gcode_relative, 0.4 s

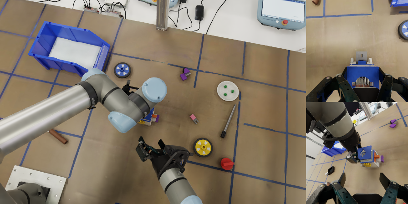R 347 -91 214, 62 52 -59, 14 -81 -57, 86. L 478 0 116, 2 26 -96, 100 -4 0, 75. Camera 256 -122 972, 30 7 -95, 22 -98 0

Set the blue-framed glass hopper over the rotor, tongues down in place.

T1 G91 G1 X0.0 Y0.0 Z0.0 A0.0 B0.0 C0.0 S86.5
T2 G91 G1 X0.0 Y0.0 Z0.0 A0.0 B0.0 C0.0 S52.4
